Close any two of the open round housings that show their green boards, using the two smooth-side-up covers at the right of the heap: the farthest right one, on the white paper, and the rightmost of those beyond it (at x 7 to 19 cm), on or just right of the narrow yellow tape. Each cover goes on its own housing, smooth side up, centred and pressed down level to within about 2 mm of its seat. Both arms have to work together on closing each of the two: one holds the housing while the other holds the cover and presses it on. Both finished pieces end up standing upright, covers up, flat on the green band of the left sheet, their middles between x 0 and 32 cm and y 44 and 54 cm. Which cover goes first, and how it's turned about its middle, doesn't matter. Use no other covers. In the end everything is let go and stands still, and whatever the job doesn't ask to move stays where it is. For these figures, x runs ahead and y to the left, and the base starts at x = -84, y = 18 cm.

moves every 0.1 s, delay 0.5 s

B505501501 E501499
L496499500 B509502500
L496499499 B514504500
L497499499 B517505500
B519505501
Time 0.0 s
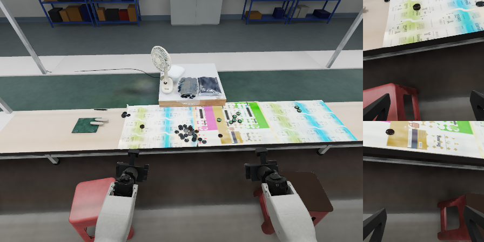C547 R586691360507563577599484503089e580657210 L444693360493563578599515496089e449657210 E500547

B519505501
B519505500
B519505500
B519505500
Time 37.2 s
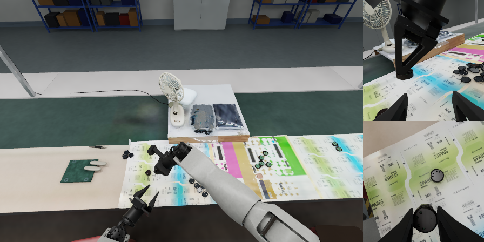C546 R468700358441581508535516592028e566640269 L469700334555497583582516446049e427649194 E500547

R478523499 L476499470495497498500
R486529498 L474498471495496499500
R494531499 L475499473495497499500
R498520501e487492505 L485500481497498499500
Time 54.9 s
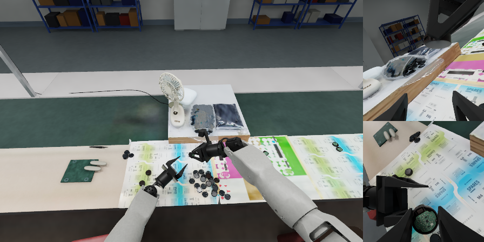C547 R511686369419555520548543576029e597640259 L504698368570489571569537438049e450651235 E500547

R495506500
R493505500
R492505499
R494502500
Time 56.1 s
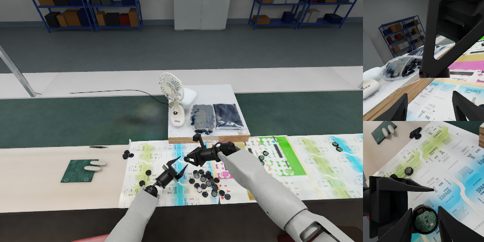C547 R506691367419555520548543576029e593641259 L504697368570489570569537438049e451651235 E500546

R493506501
R494503501
R495503502
R496504502
R497503501
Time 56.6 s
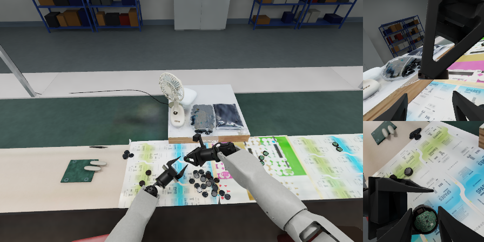C547 R505692367419555520548543576029e592641259 L504697368570489570569537438049e451651235 E500546

R497503500
R497503500
R498502500
hold
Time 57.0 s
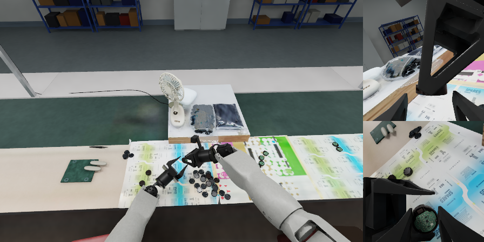C547 R503695367419555520548543576029e590641260 L504697368570489570569537438049e451651235 E500546

hold
hold
hold
L500500500500500500472
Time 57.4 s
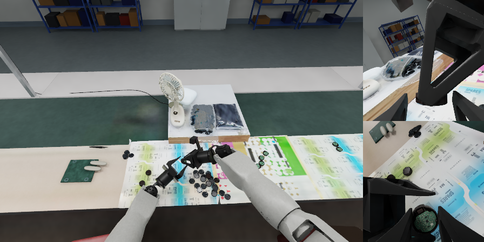C547 R502696367419555520548543576029e589641260 L504697368570489570569537438049e451651235 E500546

L500500500500500500472
L500500500500500500484
L499500500500500500493
L499500500500500500493
L499500500500500500493
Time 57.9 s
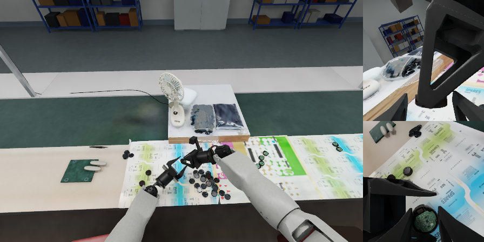C547 R502696367419555520548543576029e589641260 L504697368570489570569537438038e451651235 E500546

R500500501500500500517
R500500501500500500517
R500500500500500500513
hold
hold
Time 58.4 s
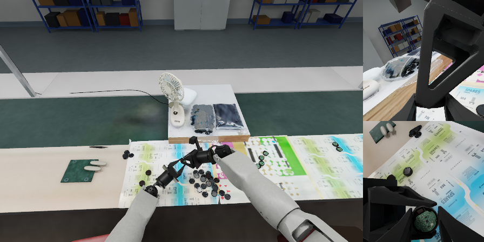C547 R502696367419555520548543577029e589641260 L505698368570489570568537437029e451651235 E500546

hold
hold
R505492501500498500500
R511484502501497499500
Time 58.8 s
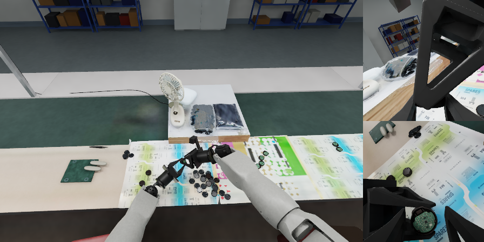C547 R502696368419555520548543577045e589641260 L505698368570489570568537437029e451651235 E500546

R518483502503492496500
R523483503506487493500
R528492504507485492500
R529500501507484492500
R528507497507484492506
R527511495507485492506
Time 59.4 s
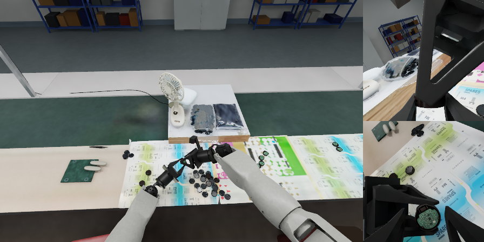C547 R503693366418556515544542580046e592639262 L505698368570489570568537437029e451651235 E500546

R527511495506485492500
R527510495506485492500
R526507497507485493500
R526507497507484493500
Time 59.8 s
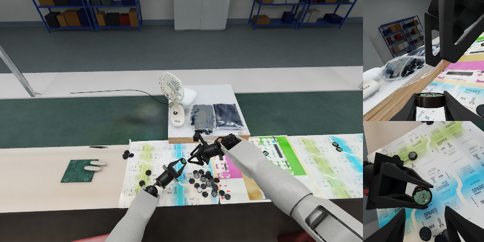C547 R512692366423563503527529592048e600633268 L505698368570489570568537437029e451651235 E500546

R527509496506484492500
R526509496506485492500
R525509496506485493500
R526509495506484493500
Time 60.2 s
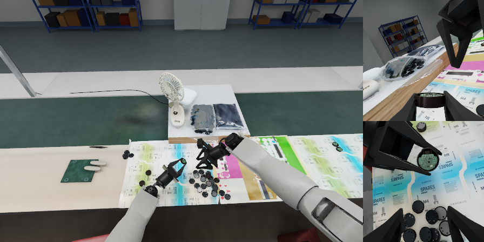C547 R520697362429571493511520597051e604629272 L505698368570489570568537437029e451651235 E500546

R525511495506484492500
R525512495506485492500
R521515496505487494500
R519519496504489495500
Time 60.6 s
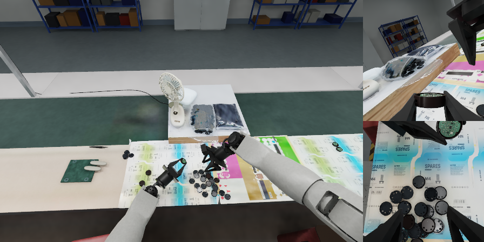C547 R531701360441579485487509599051e608624275 L505698368570489570568537437029e451651235 E500546

R513522497502494496500 Le495499502
R507520498 Le495499502
R501516499
R499514498 L496499503
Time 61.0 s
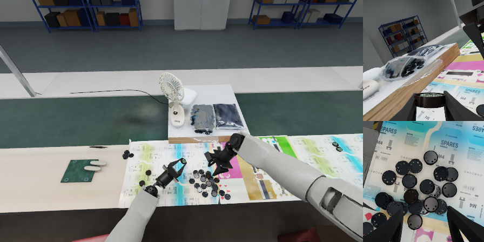C547 R538706357452586481468504595051e609622277 L505698368570489570568537437029e451651235 E500546

R499510497 L498499502
R500509497
R501508499
R501509499
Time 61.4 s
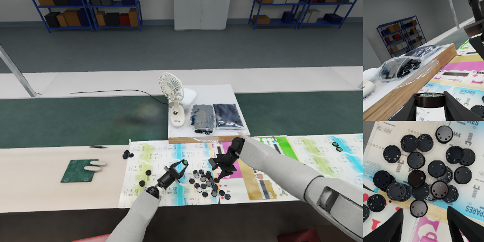C547 R544714357457588480462503592051e608622277 L506698367571489570568537437029e450651235 E500546

R499509498
R499509498
R499509498
R500506498
